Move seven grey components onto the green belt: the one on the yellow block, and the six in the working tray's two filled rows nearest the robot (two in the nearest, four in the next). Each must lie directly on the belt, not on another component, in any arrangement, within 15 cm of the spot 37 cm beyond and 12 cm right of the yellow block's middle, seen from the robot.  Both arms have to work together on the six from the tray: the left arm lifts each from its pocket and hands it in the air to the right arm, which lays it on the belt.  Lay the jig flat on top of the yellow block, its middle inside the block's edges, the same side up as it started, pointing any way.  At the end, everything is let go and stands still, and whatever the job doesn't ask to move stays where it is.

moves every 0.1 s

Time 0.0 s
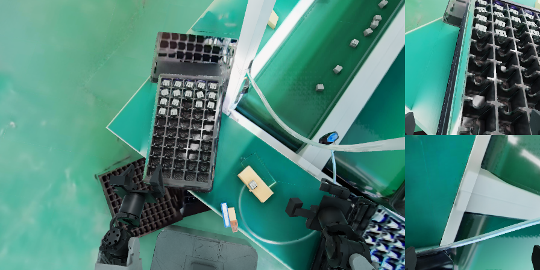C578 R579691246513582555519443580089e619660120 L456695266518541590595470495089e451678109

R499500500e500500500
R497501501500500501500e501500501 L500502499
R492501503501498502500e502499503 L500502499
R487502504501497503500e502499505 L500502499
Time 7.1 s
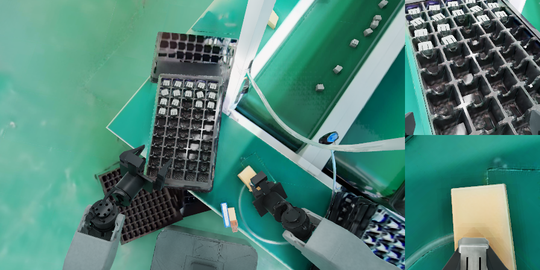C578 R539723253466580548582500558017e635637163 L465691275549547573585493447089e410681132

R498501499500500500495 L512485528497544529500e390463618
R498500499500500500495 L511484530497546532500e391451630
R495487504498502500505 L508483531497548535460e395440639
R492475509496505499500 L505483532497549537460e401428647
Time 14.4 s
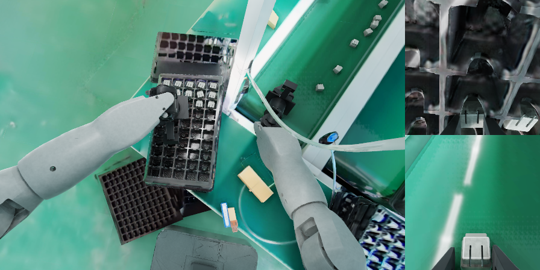C578 R576736344544541580588501452029e565658208 L474705310500598519400501496017e390634233

R500497498501500499500 L500499501499500500504
R501492496503500498500 L501496504
R501487495505499498500 L501492504
R502485492505500497500 L501487505
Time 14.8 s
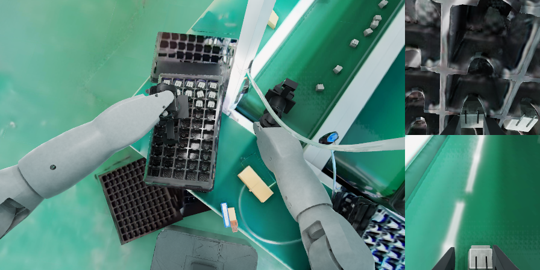C578 R575730344545536582587502451029e570658207 L474705310500599517400501496017e391634234

R501487490505500496500 L501483505
R498487492505499496500 L501479506
R479494489498498502500 L500475507
R463501486491497507500 L501471507
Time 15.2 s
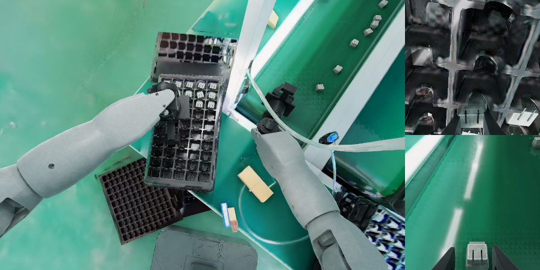C578 R571727340545535582588501452029e578659202 L475702308500599515400500497017e391633234

R451500477487494513500 L499467507
R449496469486492515500 L497462508
R454488461487491517500 L506461497497499498500
R465484457488492517500 L515461486491498496500
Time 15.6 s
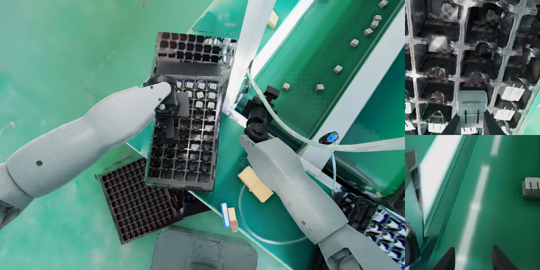C578 R549723328524558578591513462029e588660195 L476693305501600509400501495017e390630235

R472480455491491517500 L524468477486498493500
R471477454492491517500 L527475475484498492500
R471476451493490517515 L528481475483499491500
R471473451494489518515 L528483476483499490500
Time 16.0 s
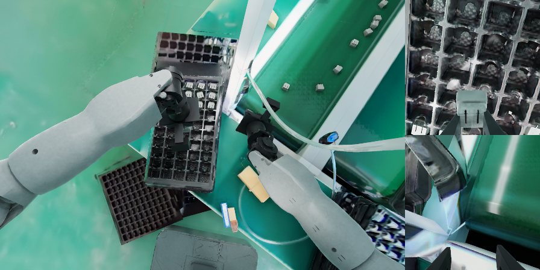C578 R536713310498569572590532471038e601660184 L487686292513598483401512491017e392629237

R474472451496489518509 L523485480483499490500
R480471451497489518500 L520486482483499490500e504490508
R483471450499488518500 L519489481483499490500e503489508
R484471450500488518500 L518487484484500490500
